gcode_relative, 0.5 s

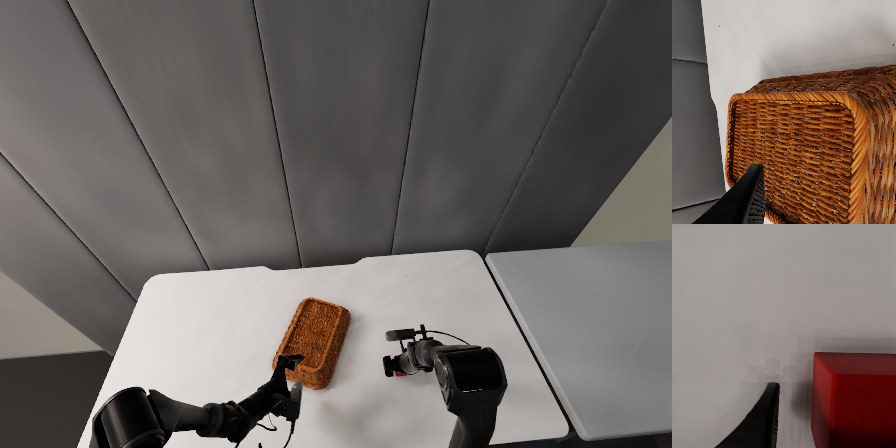R 292 -282 22, 25 2 -97, 5 -100 -1, 88. L 254 31 112, 59 -57 -57, -60 16 -78, 99. Camera -62 -65 1009, 70 -4 -71, -6 -100 -1

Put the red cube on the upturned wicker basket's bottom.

T1 G91 G1 X0.2 Y-0.5 Z0.1 A-0.1 B0.0 C0.1 S47.5
T2 G91 G1 X0.4 Y6.0 Z2.7 A0.1 B-0.2 C0.3 S99.6
